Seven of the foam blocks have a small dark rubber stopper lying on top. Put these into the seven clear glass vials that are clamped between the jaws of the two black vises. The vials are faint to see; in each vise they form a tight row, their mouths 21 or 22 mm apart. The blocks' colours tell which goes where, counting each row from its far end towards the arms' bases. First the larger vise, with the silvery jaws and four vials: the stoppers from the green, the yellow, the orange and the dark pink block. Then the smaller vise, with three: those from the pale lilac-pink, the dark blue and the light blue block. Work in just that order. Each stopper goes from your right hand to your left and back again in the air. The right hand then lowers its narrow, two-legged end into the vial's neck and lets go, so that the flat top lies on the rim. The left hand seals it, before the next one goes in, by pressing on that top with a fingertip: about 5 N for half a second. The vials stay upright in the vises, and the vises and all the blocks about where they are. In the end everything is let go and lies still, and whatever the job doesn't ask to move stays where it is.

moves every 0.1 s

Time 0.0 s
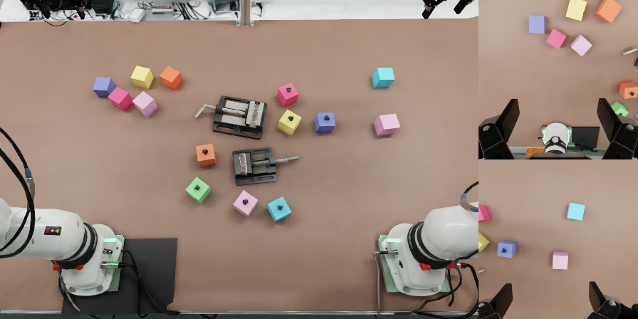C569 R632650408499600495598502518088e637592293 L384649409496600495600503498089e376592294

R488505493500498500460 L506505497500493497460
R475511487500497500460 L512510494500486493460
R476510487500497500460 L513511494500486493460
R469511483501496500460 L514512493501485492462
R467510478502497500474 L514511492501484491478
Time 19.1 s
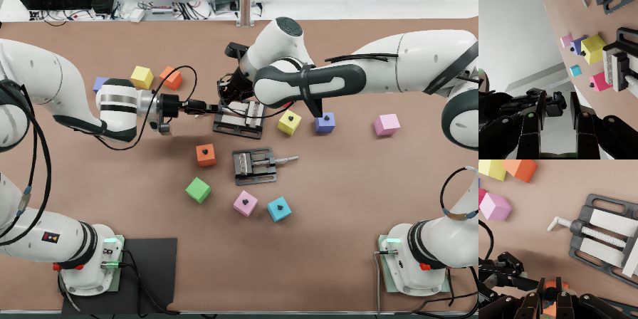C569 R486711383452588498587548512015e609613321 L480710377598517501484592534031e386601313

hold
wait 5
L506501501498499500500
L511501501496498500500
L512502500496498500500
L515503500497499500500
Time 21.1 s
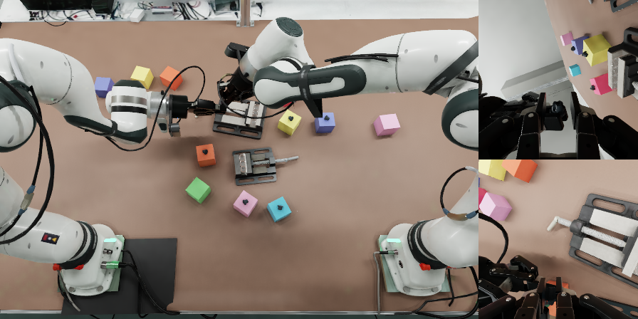C569 R486711383452588498587548512015e609613321 L487711377599517503483594531031e388602315

L505502500
L505502500
L505502499
L504502499
L503501500
hold
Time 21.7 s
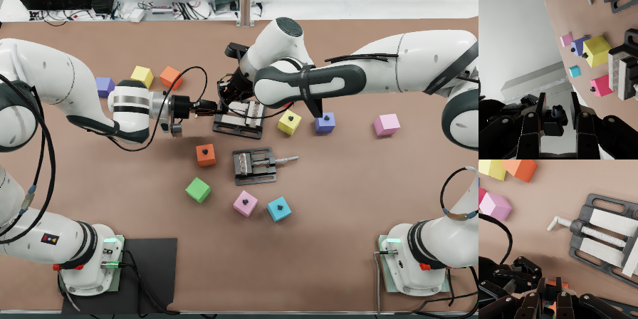C569 R486711383452588498587548512015e609613321 L489712377598517502483594531031e389602315

hold
hold
hold
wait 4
L499500499500501500479
L500500498500501500480
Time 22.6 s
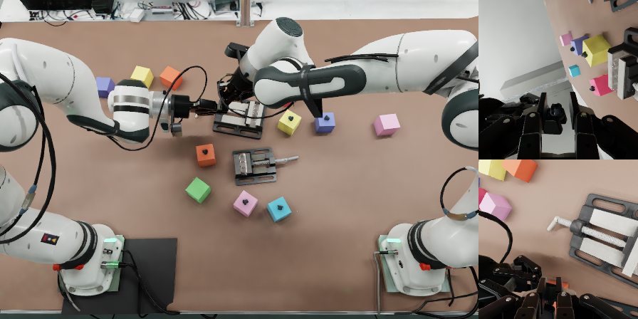C569 R486711383452588498587548512015e609613321 L489712377598517502483594531029e389602316

L500500498500501500482
hold
hold
hold
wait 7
R499500500500500500515
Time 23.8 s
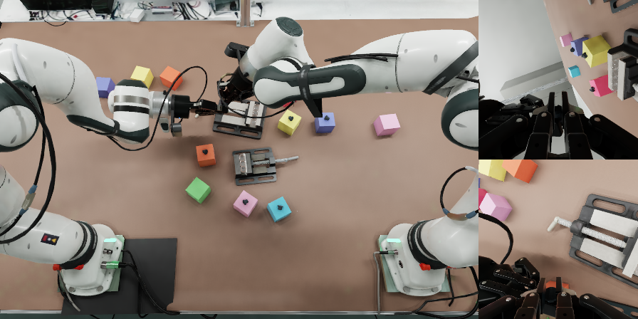C569 R486711383452588498587548512015e609613321 L489712377598518502483594531011e389602315

R499500500500500500515
R499500500500500500515
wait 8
R502498500
R503496500
R506490500
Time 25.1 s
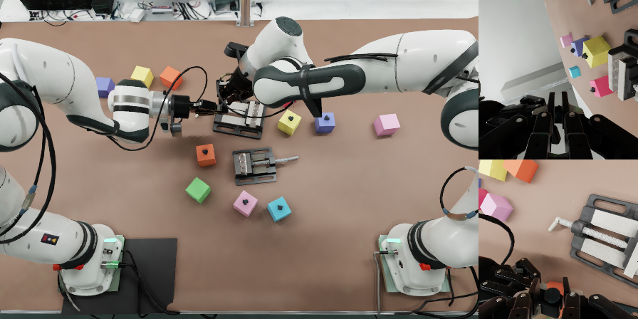C569 R486711383452588498587548512031e609613321 L489712377598517501483594531011e389602316

R510485500
R513480499
R518476498
R517477491499502492508 L500500500516502500500
R515480484498504485508 L500500500532505501500
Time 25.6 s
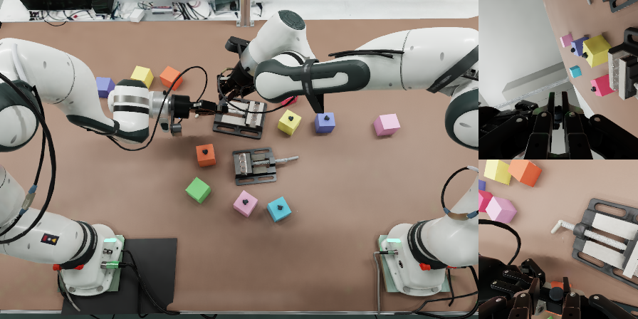C569 R487707384452588498587548512035e609612320 L489712377598517501483591537011e389602316

R510482479498506480507 L499500501546508501500
R507484479500508477500 L500500500552509501500
R505486482501510476500 L500500500554509502500
R506487485502511475500 L501501499555509502500
R507490493502509482500 L502500499555509502500
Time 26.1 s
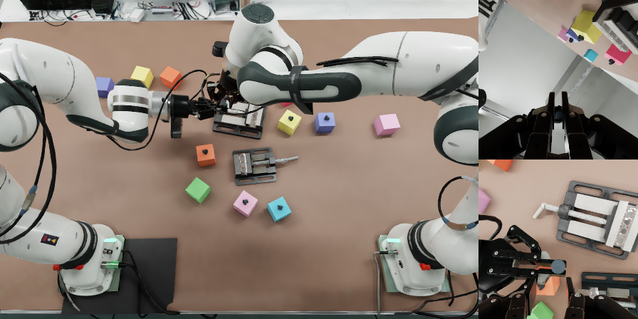C569 R486703375474596497596526506038e603611315 L488712377599517502489556582011e389603316

R506493501502506489500 L502500499556509502500
R507498508502505494500 L501500500556509502500
R509503511502504496500 L501499500556509502500
R508509510501504496500 L501499501539506501500
R506512507501503497500 L501498500523504500500
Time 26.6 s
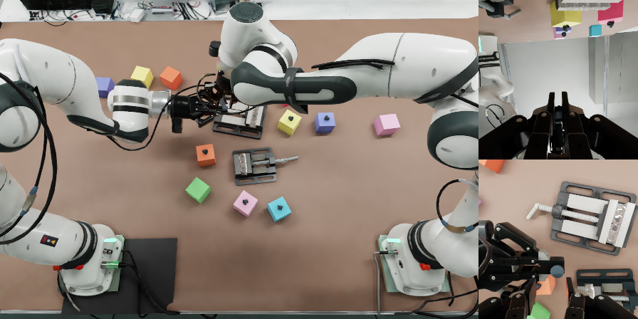C569 R487702374481598499598519503038e600612314 L488712377599517501500490600011e390603315

R504512504501503497500 L502498500511501500500
R502511503501502498500 L502499500506501500500
R501509504502502498500 L502499500505500500500
R500508504502502499500 L501499501504500500500
R500507504502502499500
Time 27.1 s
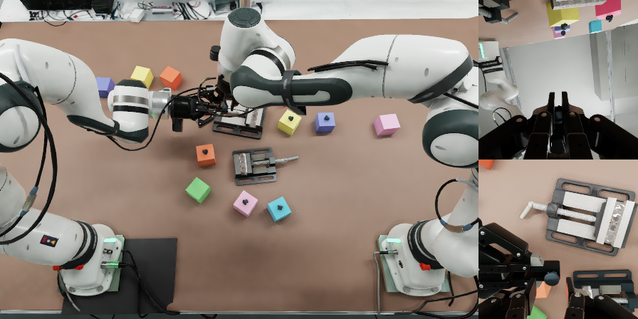C569 R487706374483599498599517502038e599614315 L489712377599517501502484599011e390603315

R499506504502502500500
R499506504503502500500 L501499501
R499505504503502500500 L501499501
R500504504503502500500 L501499501
R501502503502502500500 L500499502
